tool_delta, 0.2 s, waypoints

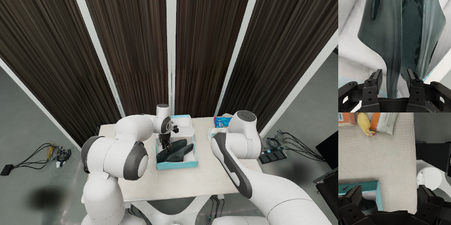R 276 803 388, -2 100 0, -2 0 -100, 85. L -42 986 524, 1 94 -33, 58 -27 -77, 38. Camera 1117, -1 76 65, 100 2 0

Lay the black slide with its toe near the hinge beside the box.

R500500500 L500498511500500500499
